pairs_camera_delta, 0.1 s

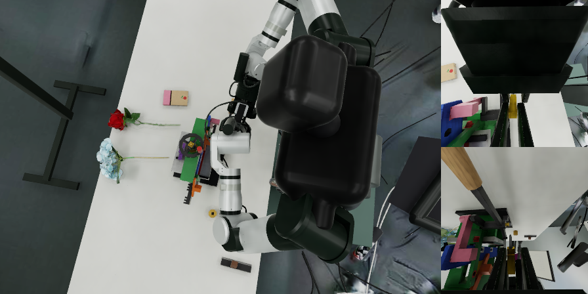R 73 -98 1156, -21 80 56, 95 29 -6, 21. L 62 -80 1133, 14 -30 94, 95 31 -4, 12. Camera 1250, 0 -22 -97

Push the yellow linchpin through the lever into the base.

R: position x=-2 y=-8 z=-3 rotation rx=+0.3 ry=-0.5 rz=+0.3 | L: position x=+0 y=+0 z=+0 grip=-12
